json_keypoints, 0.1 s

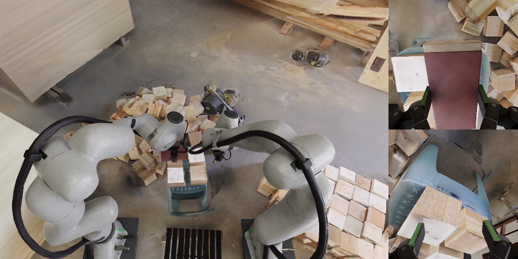R 392 -116 90, -14 24 -96, -75 -66 -5, 91. L 374 76 148, 2 8 -100, 99 11 3, 71. Camera -180 -15 1244, 54 -1 -84, 0 -100 2
{"right": {"points": [409.1, -144.1, 205.2, 433.6, -79.3, 92.6, 350.6, -152.2, 87.0]}, "left": {"points": [371.5, 66.4, 267.7, 418.9, 80.7, 149.2, 328.1, 71.0, 146.9]}}

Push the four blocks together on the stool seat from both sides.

{"right": {"points": [389.7, -170.9, 210.2, 426.6, -112.8, 97.3, 327.2, -161.7, 94.1]}, "left": {"points": [375.2, 19.1, 251.2, 399.7, 29.9, 131.5, 349.1, 24.1, 131.4]}}
